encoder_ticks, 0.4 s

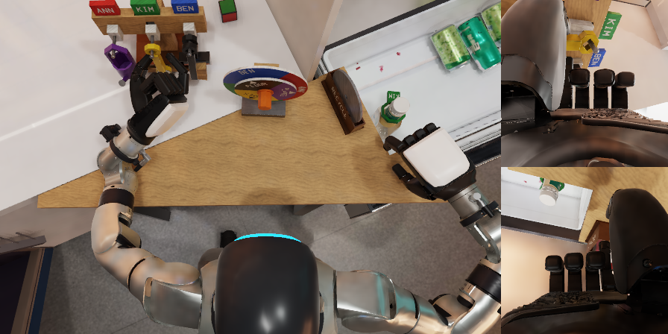R joints 19 -59 -45 10 -26 -68 14, 244 -257 78, 16 57 -81, 73 48 49, 36, tips -65 74 187, -70 128 192, -56 85 122, -74 95 116, -93 101 109. L joints -31 51 -38 39 93 45 68, 431 200 130, 99 -7 8, 9 96 -26, 31, tips -24 -71 196, -26 -122 202, -29 -83 134, -49 -87 131, -70 -93 128. Camera 81 27 878, 18 0 -98, -1 -100 0
2266,1373,1533,2160,1750,1271,2210,36,-65,74,187,-70,128,192,-56,85,122,-74,95,116,-93,101,109,1693,2633,1617,2495,3112,2555,2822,31,-24,-71,196,-26,-122,202,-29,-83,134,-49,-87,131,-70,-93,128

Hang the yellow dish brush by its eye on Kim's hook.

2266,1373,1533,2160,1750,1271,2210,36,-65,75,187,-70,128,192,-56,85,122,-74,95,116,-93,101,109,1794,2697,1629,2372,3107,2595,2784,39,-24,-71,196,-26,-122,202,-29,-83,134,-49,-87,131,-70,-93,128
